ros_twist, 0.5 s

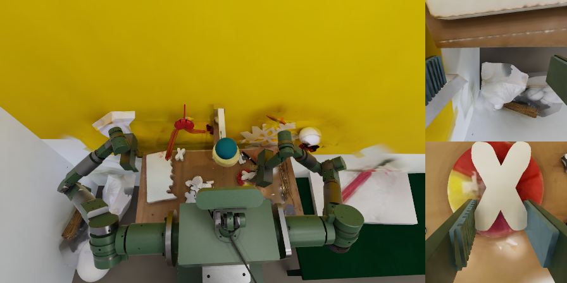R 299 -170 51, 7 30 -95, 98 -20 1, 40. L 400 404 53, 3 0 -100, -100 -2 -3, 86. Camera -114 46 1094, 51 -2 -86, -4 -100 0

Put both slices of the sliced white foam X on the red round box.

right_twist: {linear: {x: 0.002, y: 0.002, z: -0.012}, angular: {x: 0.00, y: 0.00, z: -0.02}}
right_gripper: {position: 0.035}
left_twist: {linear: {x: 0.000, y: 0.000, z: 0.000}, angular: {x: 0.00, y: 0.00, z: 0.00}}
left_gripper: {position: 0.086}
